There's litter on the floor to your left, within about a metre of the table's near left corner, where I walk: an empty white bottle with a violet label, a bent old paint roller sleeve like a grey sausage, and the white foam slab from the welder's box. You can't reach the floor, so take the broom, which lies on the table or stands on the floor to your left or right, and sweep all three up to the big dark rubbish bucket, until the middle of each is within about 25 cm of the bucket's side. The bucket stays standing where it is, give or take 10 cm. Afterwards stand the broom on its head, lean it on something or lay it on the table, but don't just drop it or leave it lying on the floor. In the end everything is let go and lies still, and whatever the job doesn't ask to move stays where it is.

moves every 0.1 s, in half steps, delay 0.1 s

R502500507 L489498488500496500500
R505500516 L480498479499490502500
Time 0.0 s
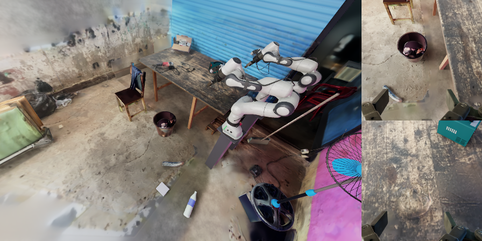C550 R717684628471588538578499562088e795638498 L587686521472588537577498564088e695640415

R513498538500504500500 L449492445501478503500
R522494562500508500500 L419488414501464504500
R532492595500510500500 L386482380499450508500
R542490620501512498500 L365478360501442511500
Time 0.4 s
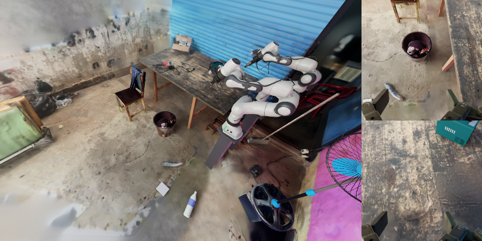C550 R718684631470587538580501560088e794635500 L581686515468588535570497571088e697640418

R549492638501514496500 L358474350499436510500
R550492647500514494500 L356474344499434508500
R551492652501514492500 L372474335497434508500
R551492652501514492500 L385474325496432505500
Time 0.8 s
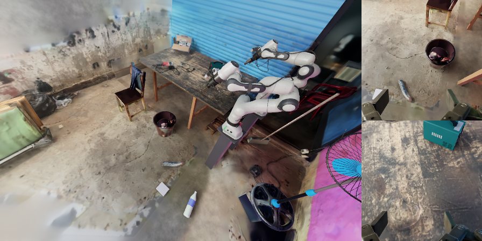C550 R724683648472587540584502554088e788625510 L562683493454585524546499589088e703637429

R551492652501514492500 L419476313496434505500
R551490650502514494500 L447474303496434507500
R552490648502514494500 L475474298493436508500
R550488647502514494500 L497472294493436508500
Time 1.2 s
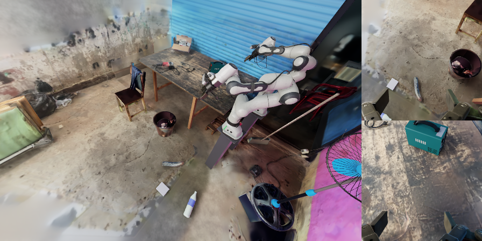C550 R731682668476587542588501548088e781616525 L551681466447585507514501599088e705632443

R544488645501514496500 L508472294495438509500
R540488646501512498500 L513472296495438509500
R534488646500512500500 L520472296495438509500
R533488648500512500500 L525472298493438508500
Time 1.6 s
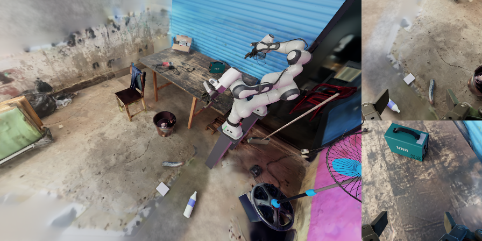C550 R739682687482588544592499540088e774611541 L552679436445583488483503598088e708632455

R532486650502512501500 L545474302491436508500
R532486650502512501500 L562476308492434506500
R532488650502512501500 L594476325491434503500
R533488648500512500500 L618474341491434503500
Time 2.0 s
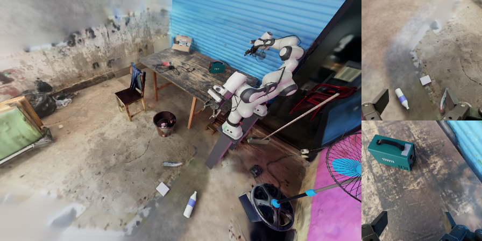C550 R746681707485588546594499533088e765611558 L560677407450581469453504588088e707631466

R534488646500512500500 L640474357491434503500
R536488645498512499500 L657472371489434503500
R539488644498512499500 L670468382489436503500
R539488642498512499500 L676466388489436503500e503536594
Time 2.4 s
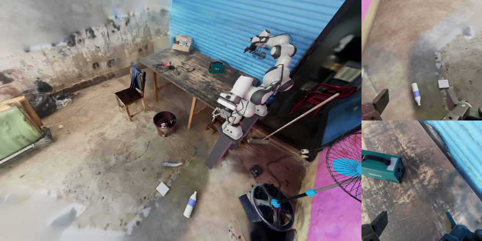C550 R751680726488587547597500526088e757615575 L579676384462579452427506568088e705631479

R535490628498510499500 L680468397489436503500
R530490613498508499500 L682470403489436503500
R520492587500506500500 L689472420489434503500
R510490565 L697472435487434500500
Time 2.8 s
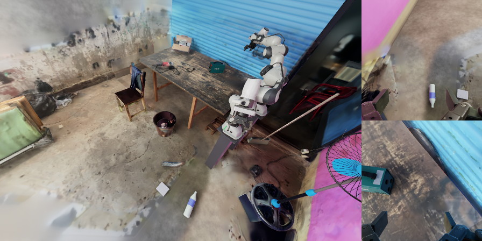C550 R757680743492588547598499520088e752623591 L605673368480577440409508541088e702634492

R502490539 L705472461488432498500
R496490520 L710472483488434498500
R493488508 L711472505488434498500
R493490502 L711472520486434497500
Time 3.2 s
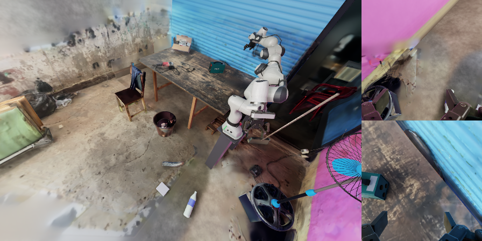C550 R759680749494587548598497519088e751627598 L634672359503575434401510508088e696636503

R493492502 L704474528487436496500
R494494500 L696480532487438496500e460544577
R496494501 L654486532489452496500e470538558
R497496501 L614490530491464497500
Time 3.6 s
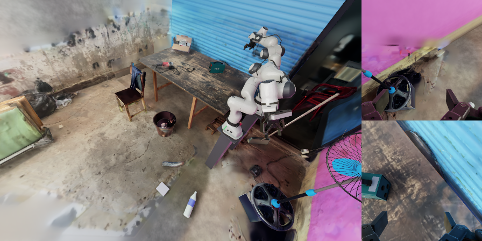C550 R758679749492588548598499519088e751627598 L664669361526573436404513476088e690639514

L565494521492480497500
L532496517494490498500
R499504502 L515496513494496498500
L511496512494496500500
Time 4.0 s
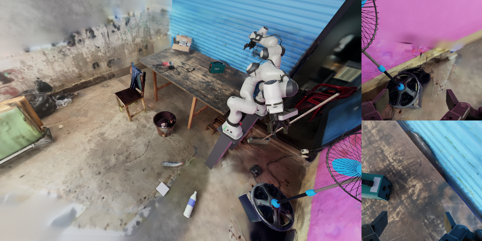C550 R758678749491588548598500519088e751627598 L674669363533571438407513465088e687641517

L511496512494498500500
L511494512494498500500
L508496513
L504496512
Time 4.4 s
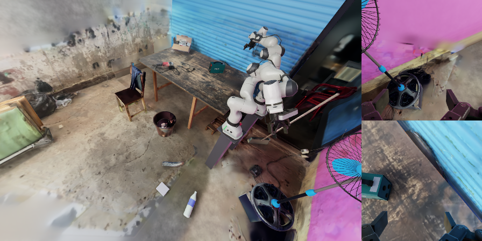C550 R758679749491588547598500519088e751628598 L675668363534571438407513464088e687641517

L504498508
hold
hold
hold
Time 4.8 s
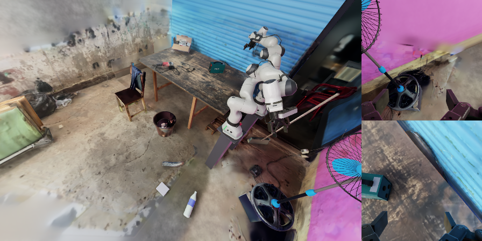C550 R758679750491588547598500519088e751628598 L675668365533570436407511464088e688644519

L499500496
L499500496
L499500496
L499500496
L499500496
L499500496
L499500496
L519500500501494498500
L539498504501488498500
L590496520499474496500
L635494532499462496500
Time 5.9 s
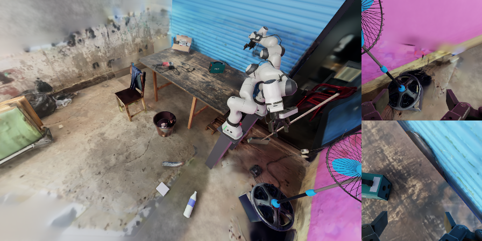C550 R758679750491588547598499519088e751628598 L678668365536569437409512461088e687645520

L667490549497456495500
L682486563497454495500
L683482571495454496500
L681482577495456496500e465520528
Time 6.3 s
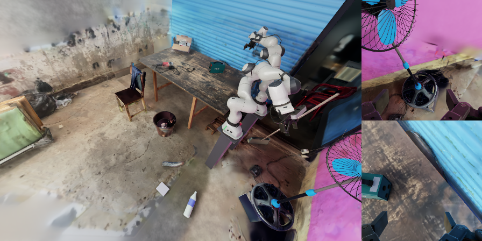C550 R758679750491588547598499519088e751628598 L702668372552567447420516442088e679645524

L677482582495460496500e477524526
L672484585494462498500
L667488587494468498500
L665488593494470498500
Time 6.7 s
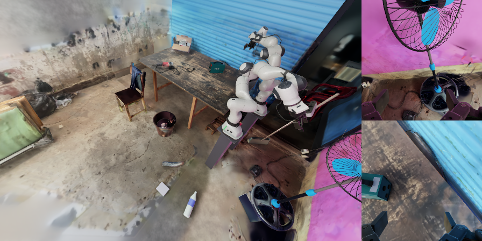C550 R758678750491588548598499519088e751628598 L731666384565565459435518426088e672646528

L662490596496474499500
L661490598497480497500
L660490595497484497500e505528516
L660490595497484495500
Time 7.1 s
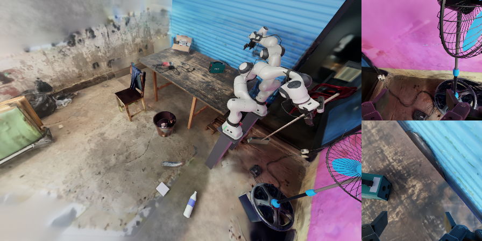C550 R758678750491587548598499519088e751628598 L757666399572563470449518416088e670648530

L661492594497486495500
L659492591497486495500
L661492594499486496500
L660492595499486496500
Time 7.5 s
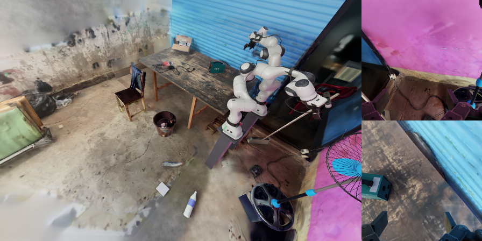C550 R758678750491587548598499519088e751628598 L782666416576561478459518411088e671650531

L659490597501486496500
L659490599503486497500
L656490600503486497500
L654490600503486497500e561506480
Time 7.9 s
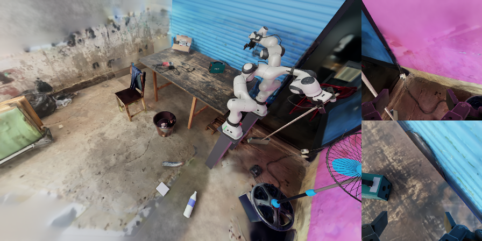C550 R758678750491587548598499519088e751628598 L805667435579559485469518407088e674652531

L654490602503486497500e566510480
L653490604503488497500
L655490604503488497500
L654490606503490497500
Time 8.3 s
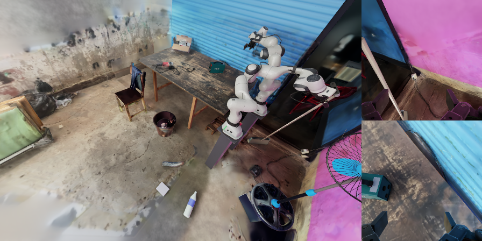C550 R758679750491588548598499519088e751628598 L826667455581558494478519404088e681654530

L656490607503488497500
L656490607503488497500
L657490605501488496500
L656492600501490496500
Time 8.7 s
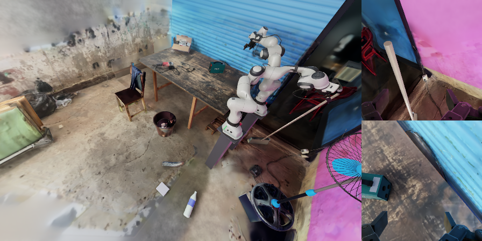C550 R758679750491588548598499519088e751628598 L847667476582558502487521403088e690657526

L640492585501492496500
L627496570501494496500
L596500540
L573504520
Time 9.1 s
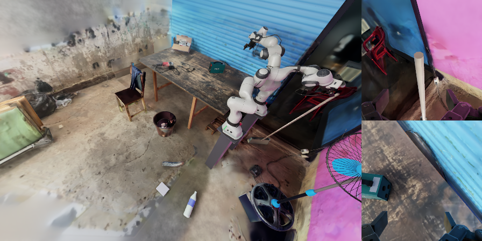C550 R758679750491588548598499519088e751628598 L865666493582556510496523403088e701659520

L549506499496504499500
L534506488496506499500
L523506480496508499500
L518506477496508499500
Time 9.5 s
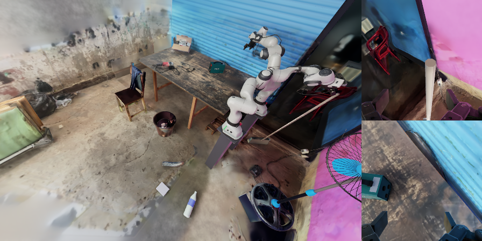C550 R758679750491588548598499519088e751628598 L871665497582556512498523403088e705661517

L517506474496508499500
L515508473496508499500
L515508475496508499500
L512504483496506499500
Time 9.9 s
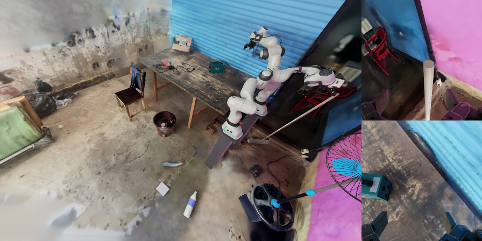C550 R758679750491587548598499519088e751627598 L872666495582556510497523403088e706661516

L507500492
L501496498
L497494501
L496494501
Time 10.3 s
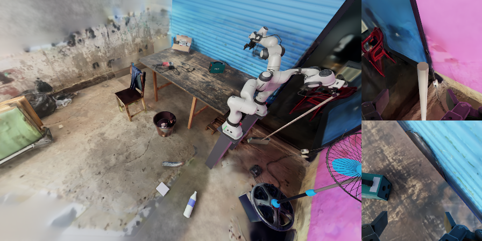C550 R758679749491587548598499519088e751627598 L873667494583556507494521402088e708664516

L496494501
L496498501
L496500501
L496500501
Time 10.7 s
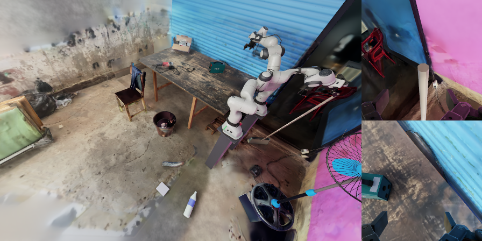C550 R758679749491587548598499519088e751627598 L873666494583555507494521402088e708664516

L496500501
L496500501
L496500501
L502508501503498505474
L509514499504498508474
L529532495504496514474
L547546490502494520489
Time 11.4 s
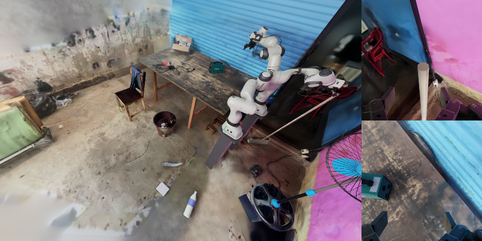C550 R758679749491587548598499519088e751627598 L873667494582556508494522403067e709664515

L568556491501494522500
L579560490498496518500
L576554494496498513500
L568552499493498508500
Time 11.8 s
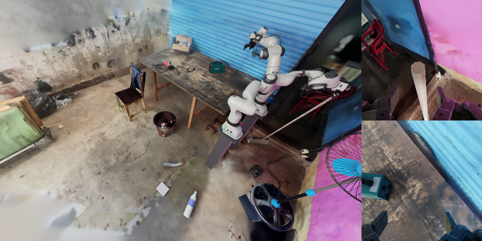C550 R758679749491587548598499519088e751627598 L881674493577563512495525403062e716666507

L551542504492500506500
L537530508492500504500
L523512508493500502500
L514498503
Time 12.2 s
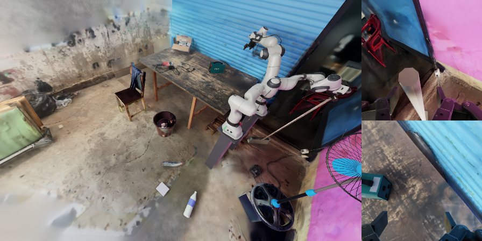C550 R758679749491587548598499519088e751627598 L887682493575565512494524403062e723670498

L509490499
L506488496
L506488494496502499460
L506490494496502499460
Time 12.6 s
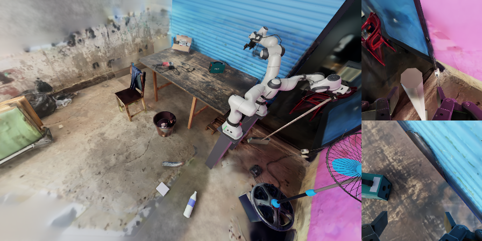C550 R758679749491587548598499519088e751627598 L888682494575566511495523403062e724671496

L504490495498500499460
L503494499500500500460
L500496500501500498469
L497496501501500498477
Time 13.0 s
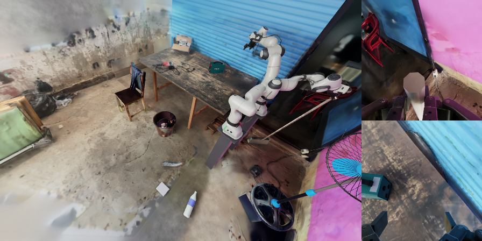C550 R758679749491587548598499519088e751627598 L889681493575566510494521402023e725671495

L497496501501500498477
L497496501501500498477
L497496501
L497496501
L497496501
L497496501
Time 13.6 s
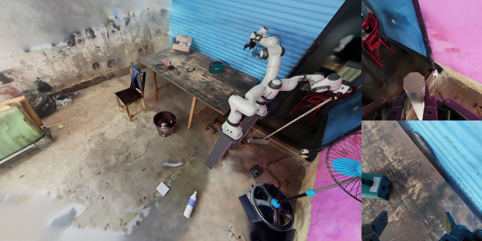C550 R758679749491587548598499519088e751627598 L889681493575565510494521402023e725671495

L496496499
L496496499
L496496499
L496496499
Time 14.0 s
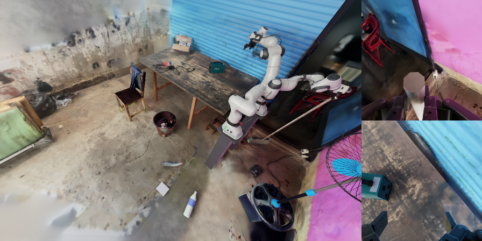C550 R758679749491587548598499519088e751627598 L889681493575565510494521402023e725671495

L498496499
hold
hold
hold
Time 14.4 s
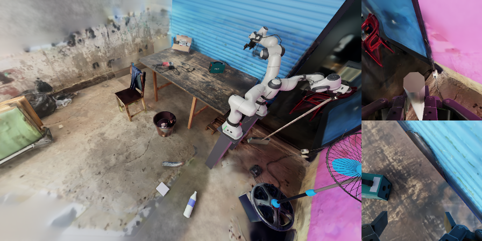C550 R758679749491587548598499519088e751627598 L889681493575565510494521402023e724671496

hold
hold
hold
hold
hold
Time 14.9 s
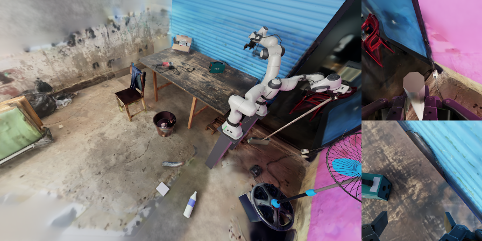C550 R758679749491587548598499519088e751627598 L889681493575565510494521403023e724670496

hold
hold
hold
hold
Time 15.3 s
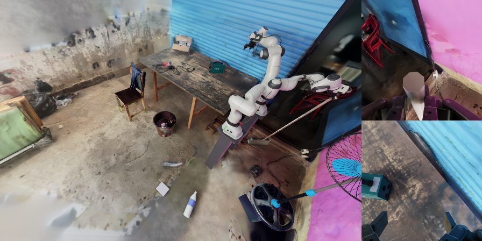C550 R758679749491587548598499519088e751627598 L889681493576565510494522403023e724670496

L498500499
L498496499
L493490496499498502490
L489482494
L485474489495500503490
L480466483493500502490
